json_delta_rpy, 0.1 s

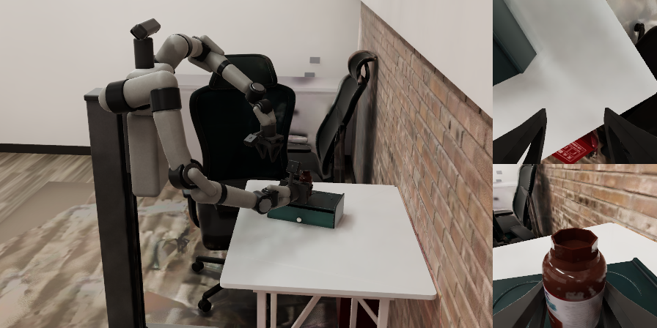R 500 125 123, 46 88 -8, 89 -46 0, 43. L 357 283 166, 1 3 -100, -77 64 1, 49. Camera 515 -1744 881, -11 93 -34, 99 12 0

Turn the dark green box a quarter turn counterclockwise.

{"right": {"position": {"x": 0.3, "y": 0.1, "z": -0.8}, "grip": 0.00}, "left": {"position": {"x": -0.6, "y": 1.3, "z": 0.8}, "grip": 0.56}}
